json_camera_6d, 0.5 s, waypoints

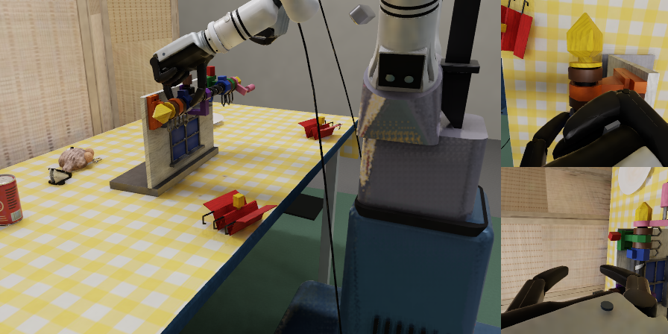R -6 -323 1000, -76 9 64, 29 93 23, 37, tips -7 70 134, -6 129 141, -14 89 85, -32 88 81, -51 93 79. L -139 -131 896, 0 94 35, -94 -13 32, 33, tips 14 69 134, 15 124 141, 20 86 84, 37 87 77, 55 94 72. Camera 391, 0 -93 -35
{"right": {"position": [-0.006, -0.323, 1.000], "rotation": [0.575, -0.361, 0.734, 0.294, 0.928, 0.227], "gripper": 0.037, "thumb": [-0.007, 0.070, 0.134], "index": [-0.006, 0.129, 0.141], "middle": [-0.014, 0.089, 0.085], "ring": [-0.032, 0.088, 0.081], "little": [-0.051, 0.093, 0.079]}, "left": {"position": [-0.139, -0.131, 0.896], "rotation": [-0.344, 0.332, -0.878, -0.939, -0.125, 0.320], "gripper": 0.033, "thumb": [0.014, 0.069, 0.134], "index": [0.015, 0.124, 0.141], "middle": [0.020, 0.086, 0.084], "ring": [0.037, 0.087, 0.077], "little": [0.055, 0.094, 0.072]}}

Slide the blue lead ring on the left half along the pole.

{"right": {"position": [-0.007, -0.323, 1.000], "rotation": [0.575, -0.358, 0.736, 0.291, 0.930, 0.225], "gripper": 0.044, "thumb": [-0.007, 0.071, 0.134], "index": [-0.006, 0.128, 0.141], "middle": [-0.014, 0.089, 0.085], "ring": [-0.032, 0.088, 0.081], "little": [-0.051, 0.093, 0.079]}, "left": {"position": [-0.139, -0.133, 0.896], "rotation": [-0.350, 0.333, -0.875, -0.937, -0.127, 0.327], "gripper": 0.050, "thumb": [0.014, 0.064, 0.135], "index": [0.015, 0.128, 0.142], "middle": [0.020, 0.086, 0.084], "ring": [0.037, 0.087, 0.077], "little": [0.056, 0.094, 0.073]}}
